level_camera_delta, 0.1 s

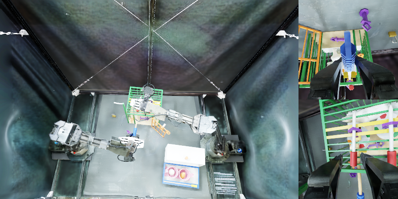R -45 984 433, -24 86 45, 93 34 -15, 30. L -74 1068 267, 8 83 55, -99 1 13, 20. Camera 1234, 2 90 44, 100 -2 0

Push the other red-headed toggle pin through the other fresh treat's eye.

R497493501501500502501 L509504480499504500480
